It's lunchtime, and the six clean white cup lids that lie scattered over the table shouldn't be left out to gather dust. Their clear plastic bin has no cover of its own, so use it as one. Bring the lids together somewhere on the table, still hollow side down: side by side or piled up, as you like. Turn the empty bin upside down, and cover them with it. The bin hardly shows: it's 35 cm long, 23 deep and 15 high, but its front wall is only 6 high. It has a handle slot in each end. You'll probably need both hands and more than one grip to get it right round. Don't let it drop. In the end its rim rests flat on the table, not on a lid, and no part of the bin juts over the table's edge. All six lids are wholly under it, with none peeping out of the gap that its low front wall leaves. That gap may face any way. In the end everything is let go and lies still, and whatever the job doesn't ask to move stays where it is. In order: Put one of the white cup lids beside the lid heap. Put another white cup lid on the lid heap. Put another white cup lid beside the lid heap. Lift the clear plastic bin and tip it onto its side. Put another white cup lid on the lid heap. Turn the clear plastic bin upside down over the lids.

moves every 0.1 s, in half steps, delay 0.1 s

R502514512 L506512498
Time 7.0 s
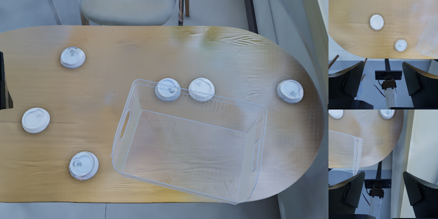C564 R588633317500589546600501499087 L409634318501589546600499500087

R503528526 L515526496
R505546545502502499500 L525544493503504500500
R506554562504504499500 L532544492508504501500
R506554567504506499500 L532532495514504501500
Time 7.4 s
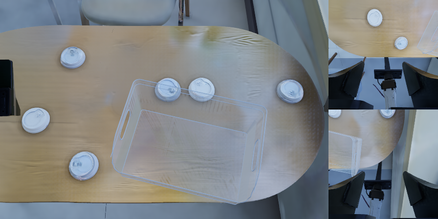C564 R588638319499590544600502499087 L411641316502591541600498499087

R507556575507506499500 L533532502515502503500
R508556576509508498500 L532540505514502501500
R509558578509508498500 L537550504514502501500
R506538562509506498500 L523530507513500500500
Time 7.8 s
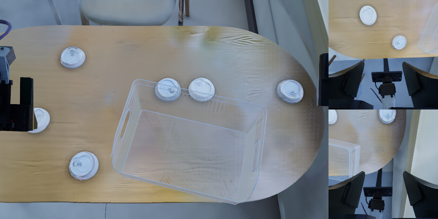C564 R589650329500590543600502497087 L418652313504591541600498495087

R508540563509506498500 L525526508516500500500
R508546563509506498500 L526530510516500500500
R507560572506506498500 L535548502513502500500
R506548557504506499500 L527530504511500501500
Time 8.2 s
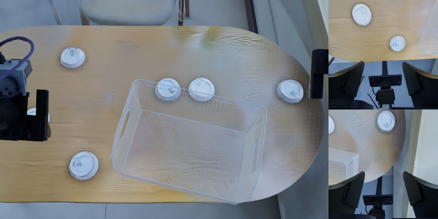C564 R590657336500589545600502495087 L421659313504591542600499493087

R507546559506506498500 L525528508513498500500
R506546562509506498500 L526532510516498500500
R507558569506506498500 L533548502513500500500
R505548553504506499500 L524532504512500498500
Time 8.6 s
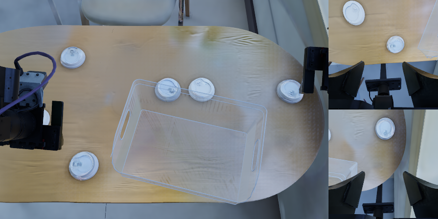C564 R591665344501589545600502493087 L426668311504591542600500490087

R504550556504506499500 L526530510514500499500
R506550557506506498500 L527534511514500499500
R504564569506506498500 L537550504514502499500
R503552552504506499500 L526532507512498498500
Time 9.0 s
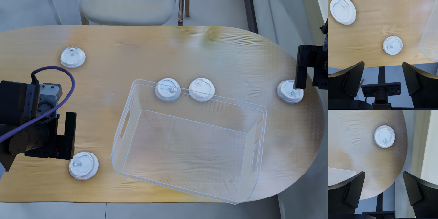C564 R591674351502589546600502492087 L430677310505590542599500488087

R503552552504506499500 L524530511513498497500
R505550553506506498500 L525530515516498497500
R506556557506506498500 L528540509513500497500
R505552553504506499500 L526534507512500498500
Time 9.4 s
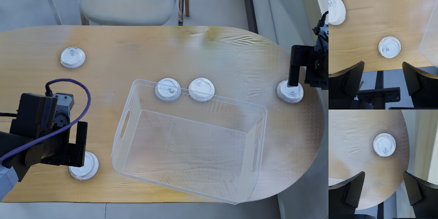C564 R592683358503589545599502490087 L434685308506590543599500486087

R504540546506506498500 L520522515513498497500
R504528540506506498500 L517518517513498497500
R502520537507504496500 L513518513510498497500
R501518533506504498500 L512518511509500498500
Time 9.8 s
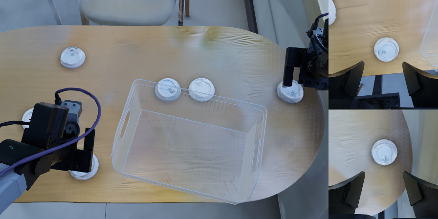C564 R593691362504589545599502488087 L437691308506589545599500485087

R501514530506504498500 L510514510507500499500
R501514527504504499500 L509514508507500499500
R501514527504504499500 L509514508
R500514526 L508516506
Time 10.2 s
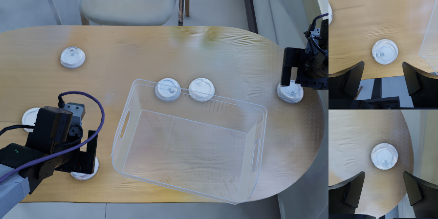C564 R593694364504589545599501488087 L438693308507588547599501484087

R500510526506504498500 L508514506
R501504523506502498500 L505508506
R501502520 L505504506
R500502516 L505502506
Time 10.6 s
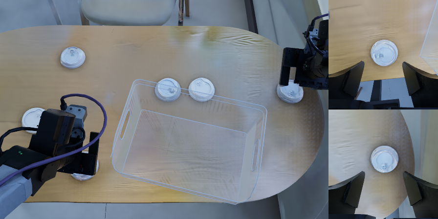C564 R593695365505589546599501487087 L439695308507588547599501484087

R501502514 L504502505
R500504513 L503502503
R500504513
R499502511
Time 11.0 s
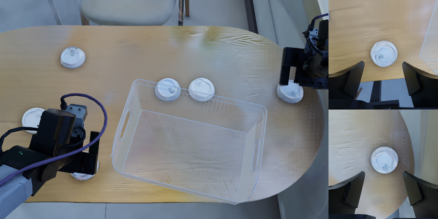C564 R593696366505588546599501487087 L439695309507587548599501485087

R499496511
R500492510
R502490509
R502494506
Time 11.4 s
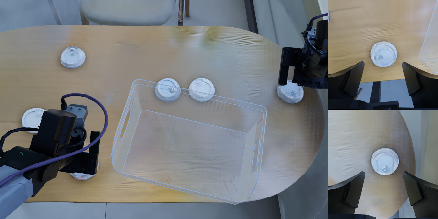C564 R593696367505588547599501487087 L439695309507587549599501485087

hold
hold
hold
L501518504
L504534507
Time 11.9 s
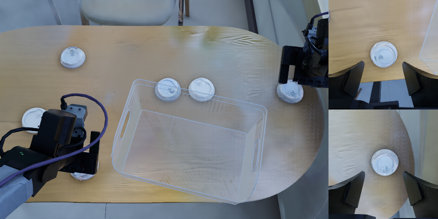C564 R593695367506588547599501487087 L439696309507587549599501485087

R504516507 L504554507
R508530516 L505558509502502499500
R508552516 L506544513
R508566509500502500500 L507528518507502496500
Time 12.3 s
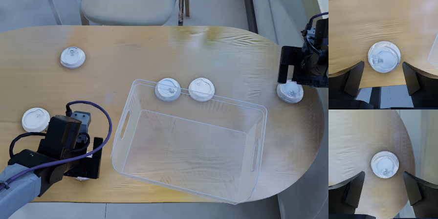C564 R593698369506588547599501487087 L439706308506589545599501485087

R504556505 L508508522507502496500
R502550496 L507500518507502496500
R501538489 L504496512
R503528485 L504496507
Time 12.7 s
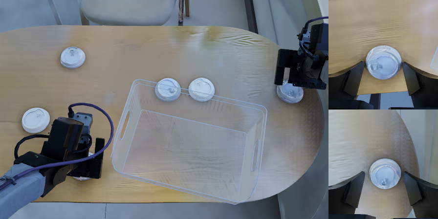C564 R593705372506587549599501487087 L439708309506588547599501485087

R502522483 L501498504
R502522480494500502500
R501522479493500501500
R501522479493500501500
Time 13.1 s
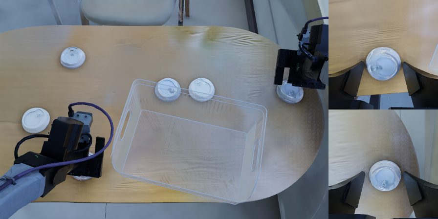C564 R593705372506587550599501486087 L439708310507588548599501485087

R498520481493500501500 L502500499500502500475
R500512487 L502500499500502500475
R501506494498500501475 L500500500500502500484
R500504497498500501475 L500500500500500500484
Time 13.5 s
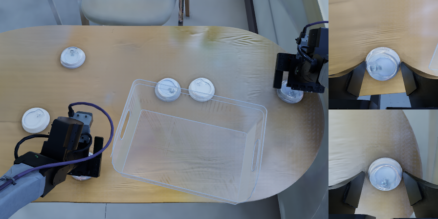C564 R593707370506588548599501486082 L439708310507587548599501485079

R500502497498500501485 L500484500500500500484
R499502498498500501487 L501468502
R500492497498500501487 L494454528500504500490
R499482498498500501487 L489440553500508500490
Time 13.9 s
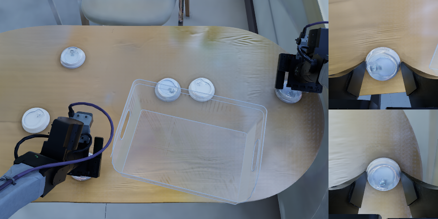C564 R593707370506588548599501486076 L439707310507588548599501484079

R494472499498496501490 L488442577502512499490
R490460500498494501490 L488462577494514499490
R487450500498490501490 L492480569490518500490
R474442506500486500490 L498482571492518499490
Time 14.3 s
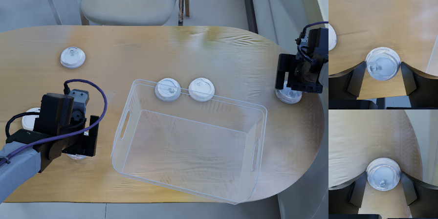C564 R593707369505589546599501486076 L437700324508586550598502481079

R462434513504482499490 L504480574493518498490
R450430518506478501490 L506478577493518498490
R434430517506474501490 L512482578493516498490
R429430517507474502490 L515484575493516498490
